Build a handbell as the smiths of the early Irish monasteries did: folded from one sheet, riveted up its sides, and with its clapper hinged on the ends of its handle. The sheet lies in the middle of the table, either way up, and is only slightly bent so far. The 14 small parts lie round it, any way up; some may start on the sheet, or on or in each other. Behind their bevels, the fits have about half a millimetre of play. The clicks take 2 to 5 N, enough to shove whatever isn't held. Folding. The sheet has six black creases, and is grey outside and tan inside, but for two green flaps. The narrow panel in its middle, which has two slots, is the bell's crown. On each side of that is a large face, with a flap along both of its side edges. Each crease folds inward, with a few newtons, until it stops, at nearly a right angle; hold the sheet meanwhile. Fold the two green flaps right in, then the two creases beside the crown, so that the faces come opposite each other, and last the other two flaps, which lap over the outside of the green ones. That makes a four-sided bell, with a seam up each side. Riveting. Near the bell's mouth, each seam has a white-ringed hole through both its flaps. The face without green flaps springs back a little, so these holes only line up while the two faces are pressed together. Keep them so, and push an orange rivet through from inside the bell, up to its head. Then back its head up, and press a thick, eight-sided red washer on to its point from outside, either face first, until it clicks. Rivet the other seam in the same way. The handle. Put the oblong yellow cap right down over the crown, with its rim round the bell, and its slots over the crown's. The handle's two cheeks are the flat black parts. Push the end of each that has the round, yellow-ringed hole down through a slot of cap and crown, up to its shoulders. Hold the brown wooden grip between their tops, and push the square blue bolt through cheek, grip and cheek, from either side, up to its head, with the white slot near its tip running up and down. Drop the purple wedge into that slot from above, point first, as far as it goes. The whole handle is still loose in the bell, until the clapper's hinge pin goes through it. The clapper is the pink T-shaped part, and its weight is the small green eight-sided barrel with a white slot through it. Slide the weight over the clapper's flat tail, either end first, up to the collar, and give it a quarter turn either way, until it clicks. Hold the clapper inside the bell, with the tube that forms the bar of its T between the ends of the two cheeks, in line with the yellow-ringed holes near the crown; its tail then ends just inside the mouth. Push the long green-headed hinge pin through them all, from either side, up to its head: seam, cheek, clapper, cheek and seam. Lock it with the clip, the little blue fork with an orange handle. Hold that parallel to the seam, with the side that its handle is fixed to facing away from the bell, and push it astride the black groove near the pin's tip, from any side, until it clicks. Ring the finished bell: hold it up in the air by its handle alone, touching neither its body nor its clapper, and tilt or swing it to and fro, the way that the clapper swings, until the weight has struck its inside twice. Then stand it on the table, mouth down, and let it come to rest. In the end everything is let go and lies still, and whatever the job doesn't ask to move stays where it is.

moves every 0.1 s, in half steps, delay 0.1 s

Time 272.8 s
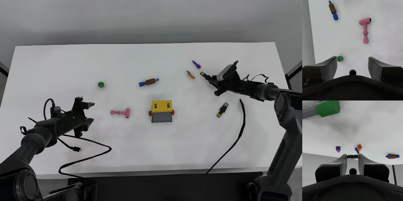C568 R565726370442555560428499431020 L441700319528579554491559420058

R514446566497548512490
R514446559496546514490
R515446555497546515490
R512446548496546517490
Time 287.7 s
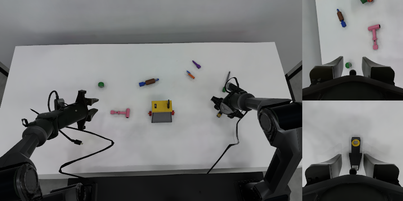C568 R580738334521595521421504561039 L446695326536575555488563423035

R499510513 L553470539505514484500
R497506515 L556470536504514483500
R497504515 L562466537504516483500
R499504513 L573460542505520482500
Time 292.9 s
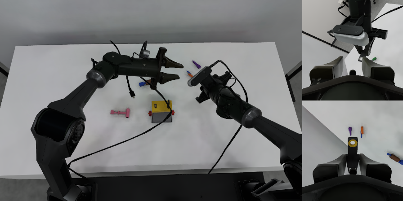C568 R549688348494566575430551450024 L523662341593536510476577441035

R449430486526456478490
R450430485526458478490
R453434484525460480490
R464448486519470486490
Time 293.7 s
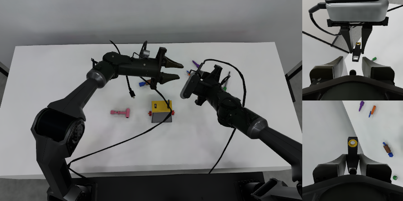C568 R538674345478553582463573443024 L523662341593536510476577441035

R479468489510486495490
R480470490509486497490
R481470488511486498490
R480468487511488498490
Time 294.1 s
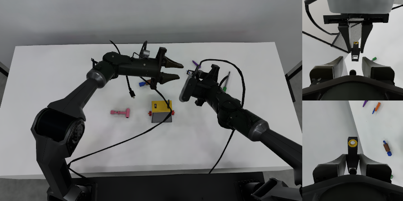C568 R536671344475551582471577443024 L523662341593536510476577442035

R478468486511488498490
R481474488508490498490
R488478492507492500490
R492480495506494502490
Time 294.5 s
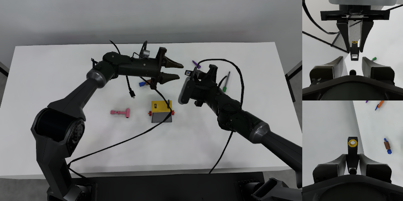C568 R534669343473549583475579445024 L523662341593536510476577442035

R492482495505496503490
R493482493
R493484493
R493488496
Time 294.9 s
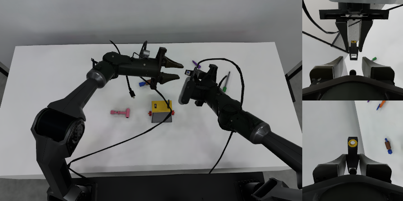C568 R534668343472548583475580446024 L523662341593536510476577442035

R493492496
R497496498
hold
hold
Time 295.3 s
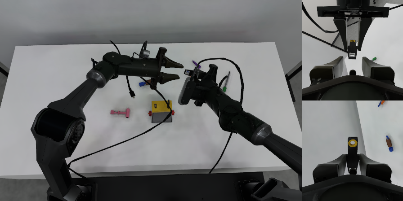C568 R533667342470547583475580446024 L523662341593536510476577441035

hold
L521506501
L541512503
L547512504
L540510509
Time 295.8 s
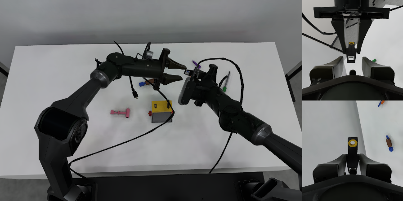C568 R533667342470547583475580446024 L528663340593536507475577442035

L526506512
L517504514501494498500
L510500511501494498500
L505498510
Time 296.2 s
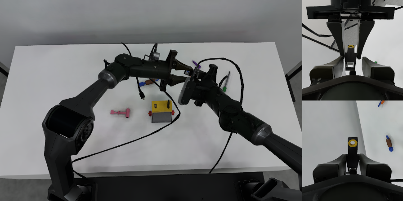C568 R533667342470547583475580446024 L531665340593536508475577442035

L501498510
L499500509
L499500509502496501465
L499500509502496501465
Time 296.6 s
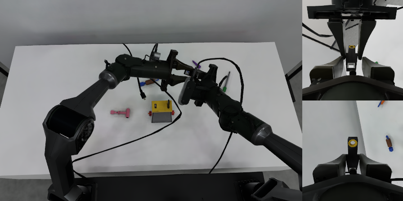C568 R533667342470547583475580446024 L532664341593535509476578442021

L498500506502498501480
L498500506502498501480
L498500506502498501480
L500500504
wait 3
R500500500500500500514
R500500500500500500512
R500500500500500500509
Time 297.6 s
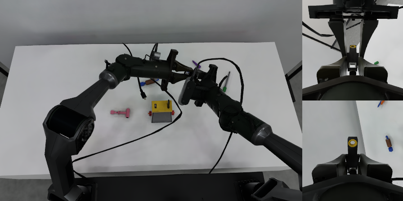C568 R533667342470547583476580446030 L532664341593535510477578442020

L499500494
L500500493
L500500493
L500500493
L500500493
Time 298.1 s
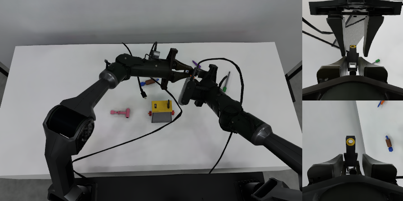C568 R533667342470547583476580446035 L532664342593536511477578442020

R503494488 L500500496
R508486477 L499502497
R511484469
R511488464
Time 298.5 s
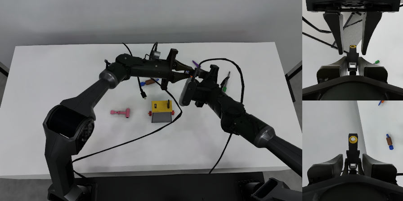C568 R533664340469546583475581446035 L532664341593535510477578442020

R509522460492498490500
R504556457487496482500
R503554469489498484500
R506560466489496481500
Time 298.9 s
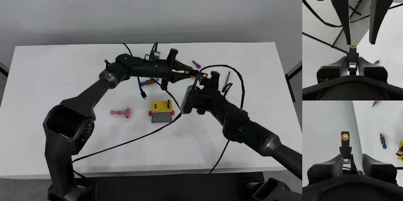C568 R534667334469549581479580443035 L532664341593535510476578442020

R508568462487496480500
R509582453485494476500
R507562467490496482500
R511562464490496479500 L499484497503502502490
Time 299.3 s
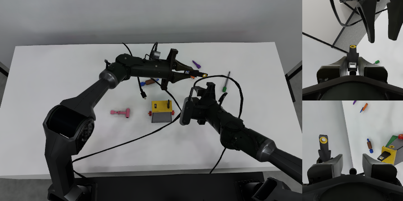C568 R534676327471557577488577438035 L532664341593535510476578442020

R516568460489494476500 L499464494505504503490
R520578451487492472500 L500448493508506503490
R515560465490494479500 L502448497509504501490
R521558464491494477500 L503456492515508503490
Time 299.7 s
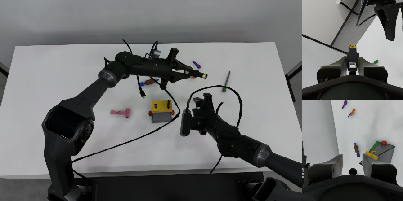C568 R535687319474565571499574432035 L531661341592538508473579445020

R525562457491492473500 L502468489522512507490
R531572448491490470500 L503474485525514509490
R535572449490490467500 L503474481533520512490
R537566450492490469500 L502476478538524515490
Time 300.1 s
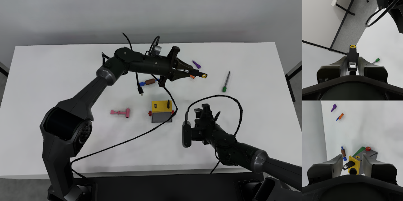C568 R538694312478571567510570430035 L531660339591541506466582453020

R529544469494494477500 L501480477541526517490
R521526485497498486500 L501484477544526516490
R512514496498500492500 L499486480544526516490
R511512498500500493500 L497486482544528516490
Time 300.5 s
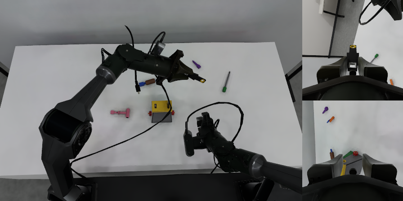C568 R541700308481574564518567428035 L530660336587549503453585476020

R511510498500500493500 L495488485543528518490
R511510498500500493500 L493490486541528517490
R508508498 L491494487541528517490
R506506499 L490496489541528517490
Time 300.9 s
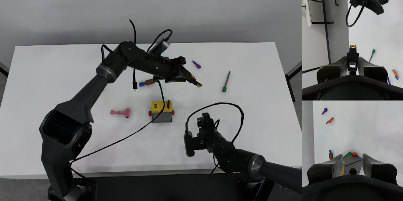C568 R542701307483575564520566428035 L528661333581558500442581502020

L489498491543528518490
L488500492543528518490
L486500496541528517490
L485502497540528519490
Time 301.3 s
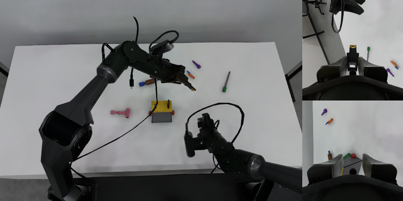C568 R542701307484575564521566428035 L524665331574568500436570531020

L484504499540530519490
L484506499540530519490
L483508501538532519490
L483510501536532518490
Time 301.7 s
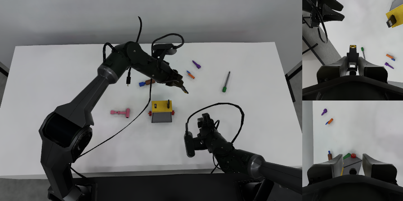C568 R542701307484575564521566428035 L520668331566575501435556552020

L481512500535534520490
L480514501535534520490
L480516501535534520490
L479518503533536519490
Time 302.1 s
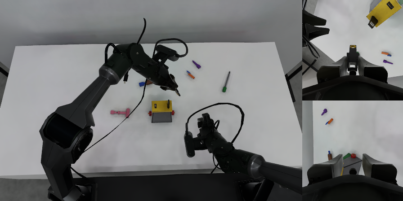C568 R543701307484575564521566428035 L515673331557582502442538572020

L478522500530536519490
L478524500529536521490
L477526499526538522490
L477526499526538522490
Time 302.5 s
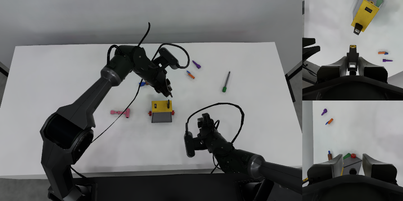C568 R543702307484575564521566428035 L511678332548588504456520587020

L474528500525540521490
L474532500522540521490
L475536498520538520490
L478540498519536519490
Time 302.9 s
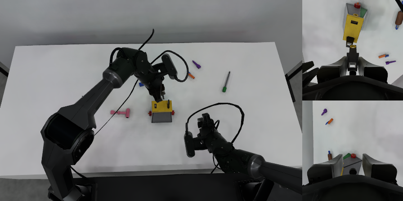C568 R543702307484575564521566428035 L505683331538593505476505597020

L486534500515528514490
L494528501509516508490
L500524500505508503490
L503524499
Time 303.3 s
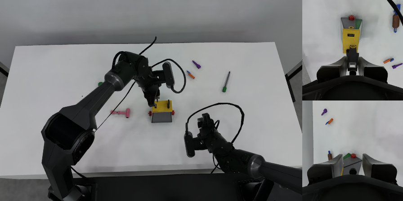C568 R543702307484575564521566428035 L501688330530595504490499600020

L504524500503504502490
L505520503
L506520502502502501490
L504518500
